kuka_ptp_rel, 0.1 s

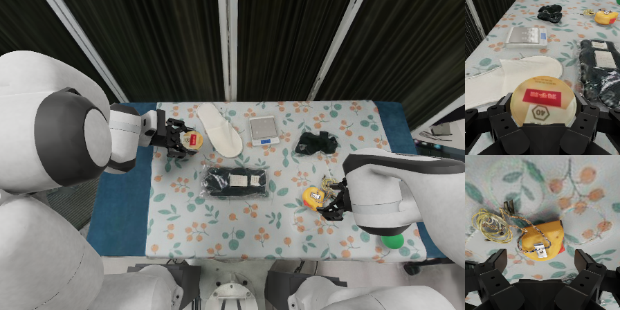R joints 16 -12 -26 -173 67 160 4, 301 -274 74, 23 36 -90, -84 54 1, 84. L joints 6 22 6 -136 -76 120 109, 476 178 73, 15 -81 -57, -98 -18 0, 71. Camera 86 17 859, 40 2 -91, 6 -100 0

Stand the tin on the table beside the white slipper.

R: PTP_REL {A1 0.99, A2 3.41, A3 0.70, A4 1.59, A5 6.47, A6 -0.77, A7 -4.66}
R: GRIP(85.0)
L: PTP_REL {A1 0.58, A2 1.66, A3 -0.17, A4 0.43, A5 -0.87, A6 0.16, A7 1.43}
L: GRIP(31.5)
